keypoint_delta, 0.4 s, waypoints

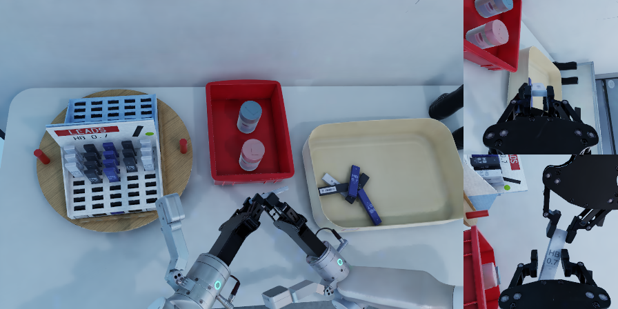R 140 699 176, -71 -33 62, 24 -95 -22, 31. L 102 673 165, 50 32 80, 46 -89 6, 19. Camera 868, 9 93 36, 100 -10 0

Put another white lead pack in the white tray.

R526511479501496499499505501 L472487491493512499503491501
